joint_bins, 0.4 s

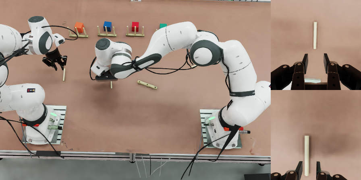R joints 40 55 39 -81 -39 124 -97, 258 155 50, 1 2 -100, -8 100 2, 28. L joints 11 -19 -25 -165 -16 136 -6, 287 453 107, -19 -1 -98, 11 -99 -1, 36. Camera -315 0 1169, 40 -1 -91, 2 -100 2

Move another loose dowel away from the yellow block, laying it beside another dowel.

109 98 123 86 143 146 140 81 128 128 128 128 128 128 128 106
